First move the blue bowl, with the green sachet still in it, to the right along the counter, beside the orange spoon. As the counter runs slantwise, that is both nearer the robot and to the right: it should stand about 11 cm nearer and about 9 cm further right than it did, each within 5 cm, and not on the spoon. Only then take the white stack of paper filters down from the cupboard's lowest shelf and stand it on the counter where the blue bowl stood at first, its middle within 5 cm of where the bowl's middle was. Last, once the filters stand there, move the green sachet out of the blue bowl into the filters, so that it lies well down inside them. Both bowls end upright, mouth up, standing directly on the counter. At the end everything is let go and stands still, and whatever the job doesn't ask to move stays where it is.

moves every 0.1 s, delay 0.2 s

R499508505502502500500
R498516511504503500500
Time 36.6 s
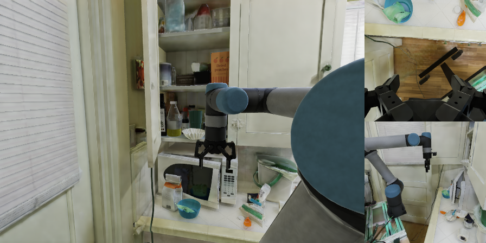C508 R528568407500600502599501485085

R495533522508506500486
R494544529510508501486
R493555534512511501475
R493557536513512501487
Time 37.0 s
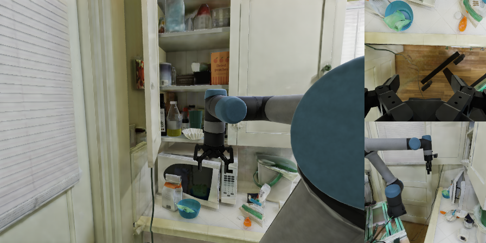C508 R526577415499599511598503479073

R492560537514512500477
R492560537514512501487
R492560536513512501477
R492560536513512501487
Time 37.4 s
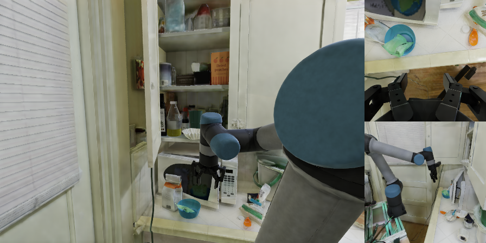C508 R524595427501596527594509467054

R493558535512511500478
R493556533512511500488
R495544524509508500485
R496534517507506500493
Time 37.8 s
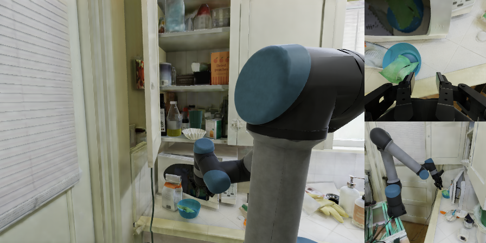C508 R520618443506589545587518454028

R499517506503503500500
R500509501
R501502497
R500503497
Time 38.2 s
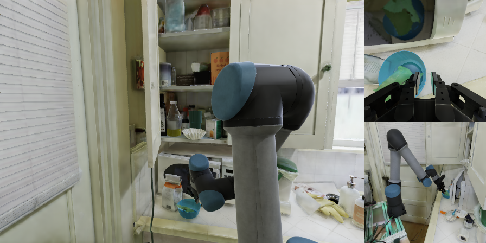C508 R519626448508586551585521451021

R500502497
R501502497
R501502498
hold
hold
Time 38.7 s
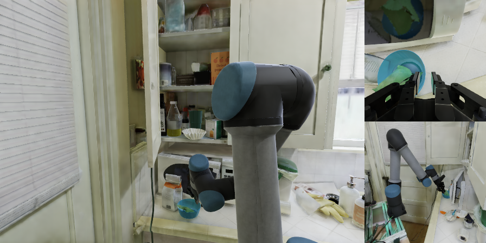C508 R519626448508586550584521451021

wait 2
R500506502
R499513505
R500522509
R500526512
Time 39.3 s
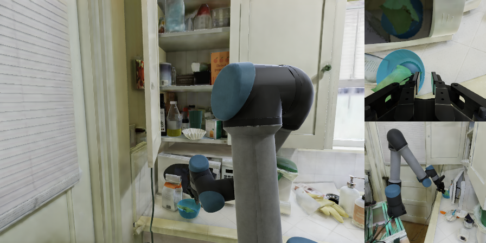C508 R519628448508586550584521451021

R501524513
R501519512
R501510508
R500505505
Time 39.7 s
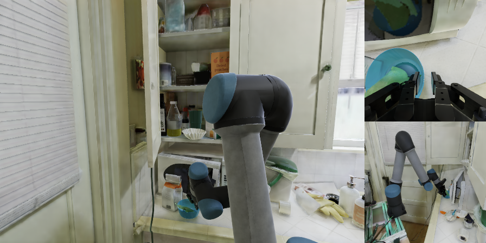C508 R520637452508586550585520451021

R500501504500499500479
R500501504500499500479
R500501503500500500479
R500500502500500500493
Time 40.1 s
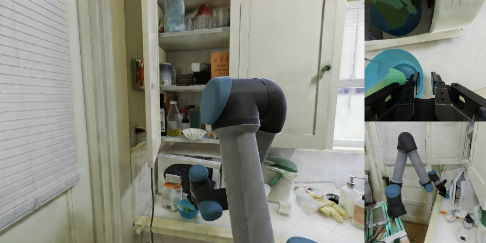C508 R520639453508586550585520451007

R500500502500500500495
R500500501500500500495
R499497497500500500495
R497494491
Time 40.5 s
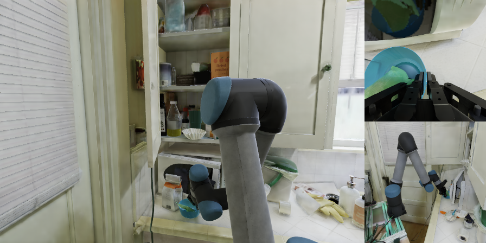C508 R520639453508586550585520451005

R496491487
R496490486
R498493491
R499497496
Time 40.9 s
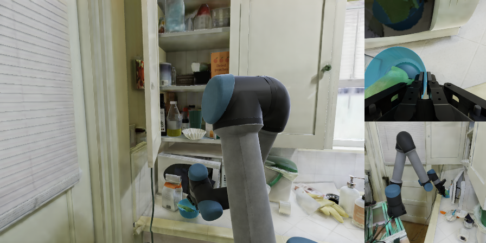C508 R519637450508586550585520451005

hold
hold
R506499497500497500495
R512499494500494500495
R524498489500489501495
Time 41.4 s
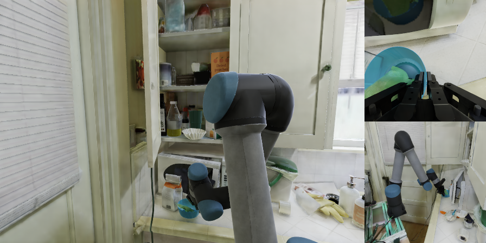C508 R519636448508586550585520451005

R531498486501485501495
R542497487501480501495
R548498490501477500495
R553498496501476500495
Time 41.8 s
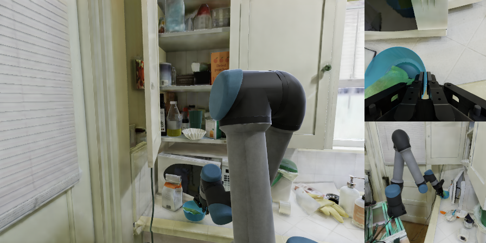C508 R529636444498587550592521468005

R553498499501476500495
R548500503501480500495
R544503505501482500495
R532506507500488500495
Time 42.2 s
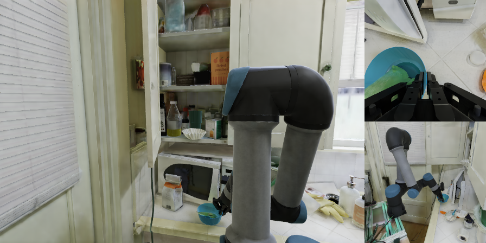C508 R546635443484586548598521494005

R525507508500492500495
R512505506500497500495
R506503503
R500501501500500500515
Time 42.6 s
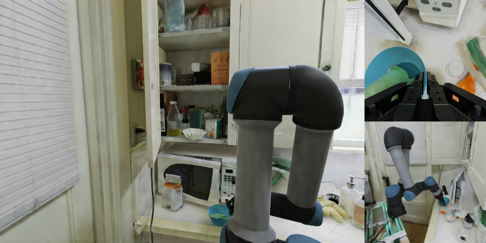C508 R558638445477586545597521509005

R500501501500500500515
R500501501500500500515
R501500501501500500506
hold
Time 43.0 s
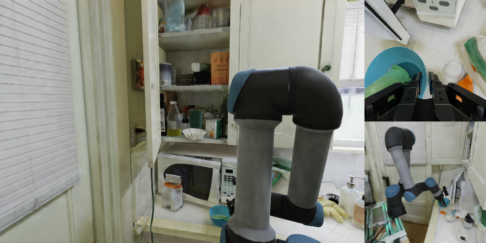C508 R558638445477586545597521508017

hold
hold
hold
R502491500
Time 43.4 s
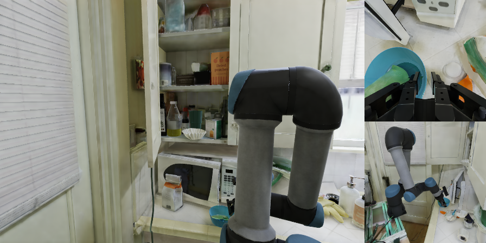C508 R558638445477586546597521509020

R504482498
R503464497500504501500
R500453497500507503500
R486444499499517507500
R474444500499524511500
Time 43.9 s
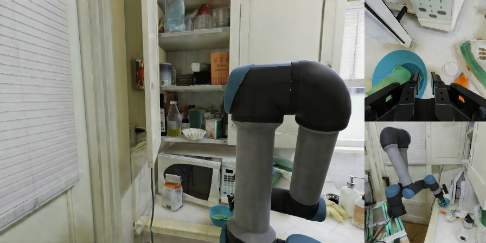C508 R559631444477586546597522506020

R465442501499530513500
R465441501499531514500
R464439503499531514500
R465440505498531514500
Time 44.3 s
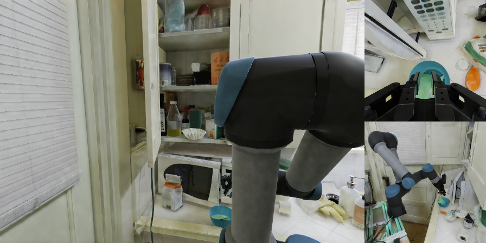C508 R548607444481584551589537472020

R466440511498529513500
R468440515498528512500
R470440521499527512500
R471441524499526511500
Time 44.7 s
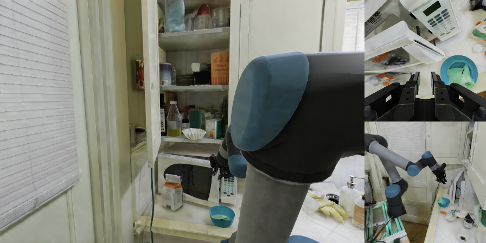C508 R536585447488583555564549441020

R474443530499524511505
R475445532499522510505
R478447536499521509507
R478447538499520509500
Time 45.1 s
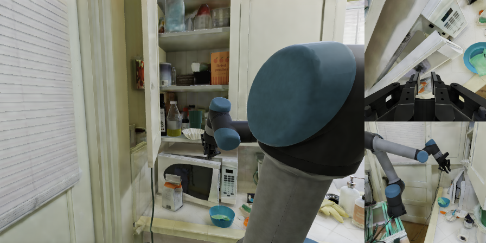C508 R527567456493582557538555426022

R480450539499519508500
R481453537499518508500
R486464528499514506500
R489473521499510505500
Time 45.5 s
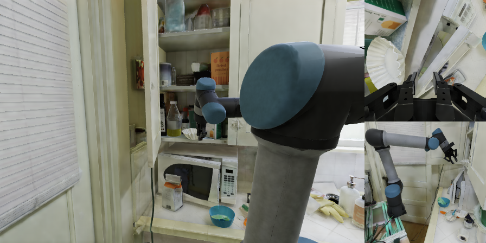C508 R518546472499582557509556418027

R495487510500505502500
R497495505
hold
hold
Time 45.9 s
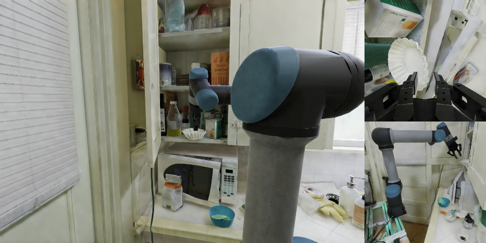C508 R516539477501583556499556417027

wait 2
R501506504
R503513508
R503523514
R503528516
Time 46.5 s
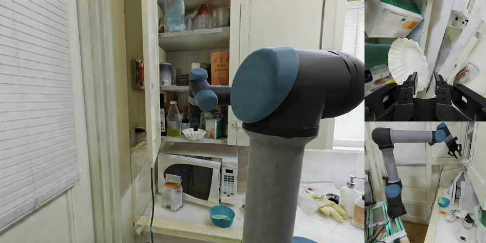C508 R516541478501582557499557418027

R502527516
R502523514
R501514509
R501509504
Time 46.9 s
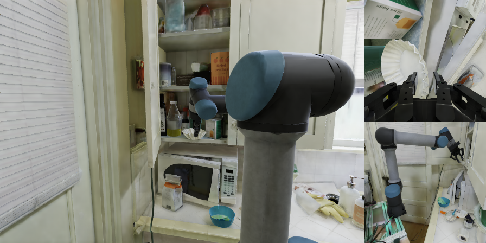C508 R516549484501582557499557418027

R501504501499500501473
R501504501499500501473
R501503501499500500473
R501502500500500500487
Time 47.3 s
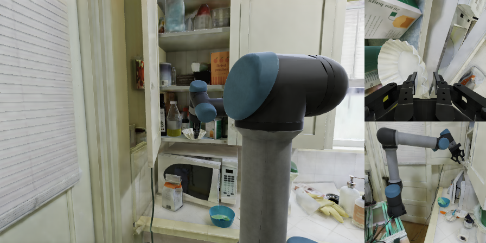C508 R516551485501583556499556417013

R501503500
R501503500
R500499497
R500495494
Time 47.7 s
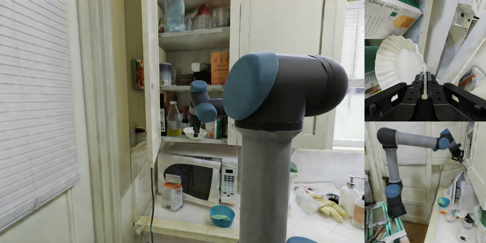C508 R516551485501582557499557418004

R499490492
R499487492
R499491494
R500495497
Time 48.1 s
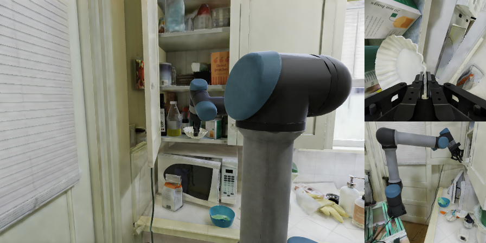C508 R516549483501583556499556417004

R500498499
R500498499
hold
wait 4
R498499491
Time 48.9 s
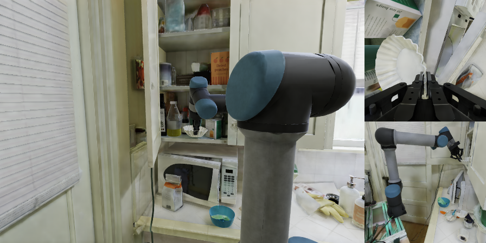C508 R516547482501583556499556417004

R496499483
R492499465500500498496
R490500453
R487505437499500497496
R486511432
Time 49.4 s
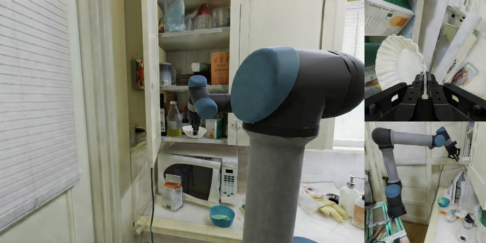C508 R514546474501583556499556417004

R486526432499500497496
R488537438
R491554452
R493563464500500499496
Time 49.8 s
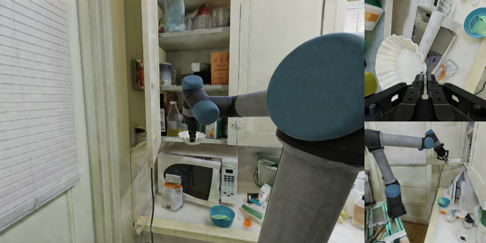C508 R509552450504583556501556417004

R496572480
R498575489
R501577498
R502577500
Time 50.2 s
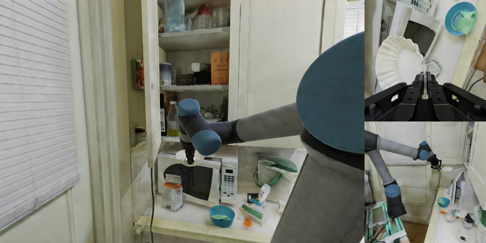C508 R507578438505583556502556417004

R502577502
R502578502
R502577503
R503576503
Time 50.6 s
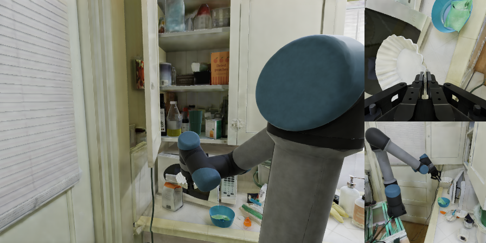C508 R507606438505583556502556417004

R507567507
R511560510
R510545509
R506536505
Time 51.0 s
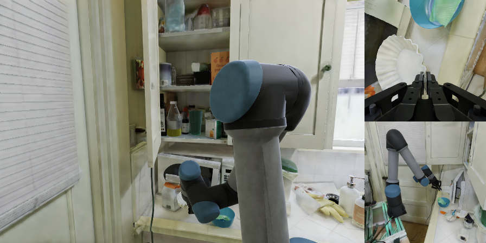C508 R509630441505583556502556417004

R502520501
R502511500
R501504499499500500518
R501504499499500500518
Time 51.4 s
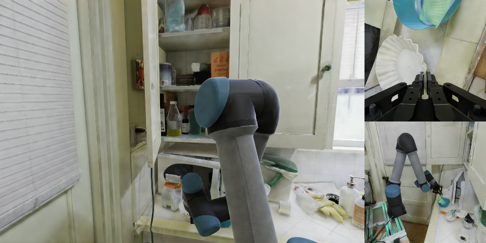C508 R510639442505583556502556417004

R501504499499500500518
R501503499500500500509
R501502499
R501502499
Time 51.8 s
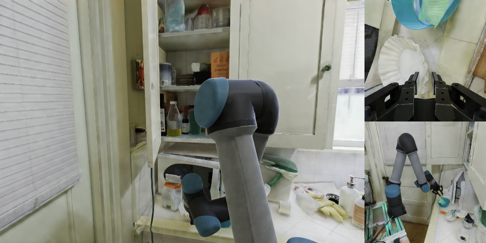C508 R510640442505583556502556417022

R501502500
hold
hold
hold
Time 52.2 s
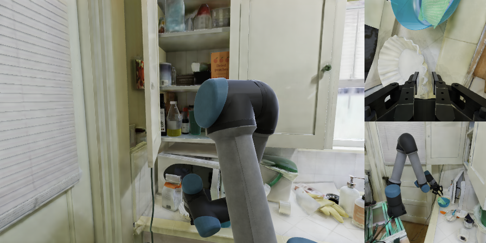C508 R510640442505583556502556417022

hold
R499493494
R499485489
R502474482502504498500
R505469479504508497500
R512476482508518493500
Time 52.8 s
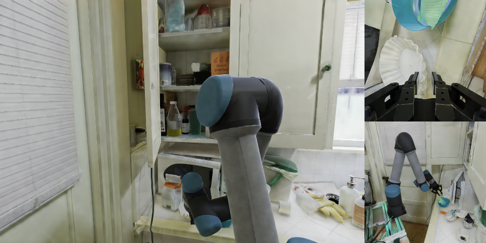C508 R511636439506583556501556417022

R517487487511524491500
R521495490513529489500
R522494490514529489500
R519494492513527491500
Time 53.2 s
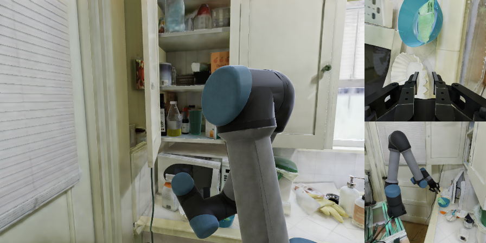C508 R515630434527576560488564424022

R517495493511523492500
R511496495508517494500
R508497496506512495500
R503498499503506498500
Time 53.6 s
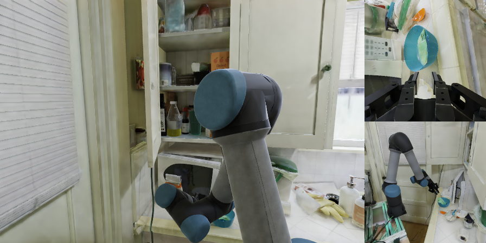C508 R524628430557561556474578443022

hold
R498499501
R498498501
R498498501
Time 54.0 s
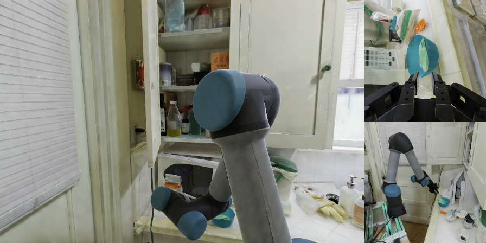C508 R525628430561558554472579446022

hold
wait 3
R507506505
R513512510501500501500
R518518514
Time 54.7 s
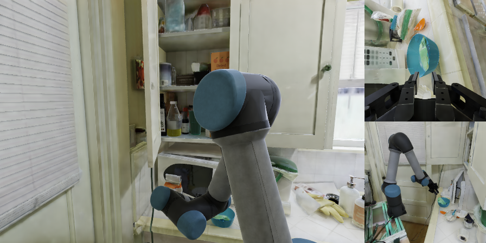C508 R524628430560558555472580446022

R518519514
R513514509
R508508504
R503503499
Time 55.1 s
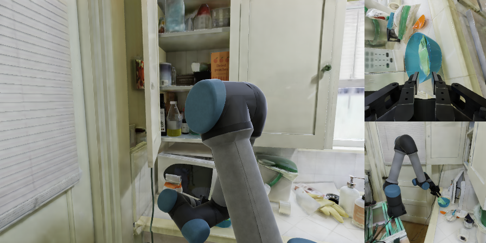C508 R530633436560558555471580447022

R502503499
R502503499500500500478
R502503499500500500478
R502503499500500500478
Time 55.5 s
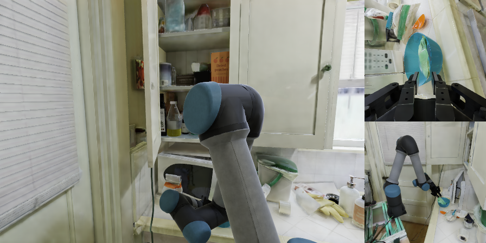C508 R531634436560558555471580447022

R501502499499501500491
hold
hold
R500492500
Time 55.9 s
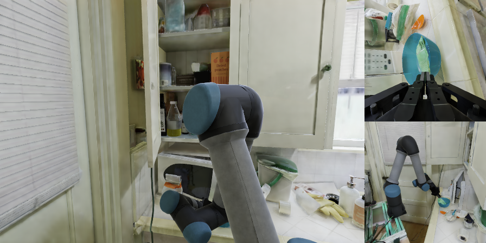C508 R531634435560558554471580447001

R499484498
R497475495
R494471492
R492471491
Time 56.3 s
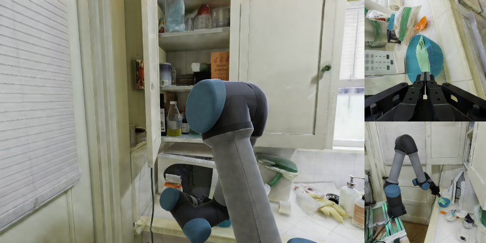C508 R531630435560558554471580447001

R491474492
R494485495
R496492498
R499498500
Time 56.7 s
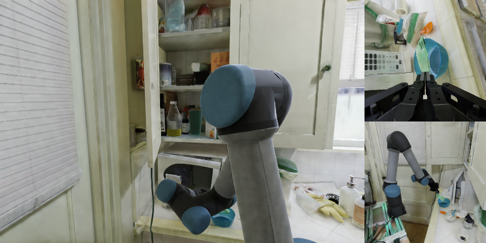C508 R528621432560558554471579447001

R499498501
R499498501
R499498501
hold
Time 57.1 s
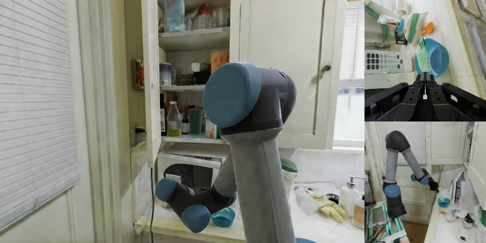C508 R528621432560558554471580447001

hold
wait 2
R498500500501497500499
R496500501502494500499
R492502501503488500499
